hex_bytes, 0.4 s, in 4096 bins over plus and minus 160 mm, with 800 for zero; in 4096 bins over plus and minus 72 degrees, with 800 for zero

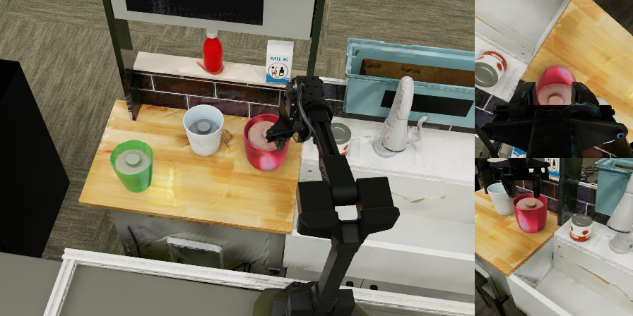R 91 804 610, -7 98 17, -91 1 -42, 40. Camera 1091, 0 82 58, 100 0 0

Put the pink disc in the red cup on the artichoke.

8677F47BD8087EB80837E
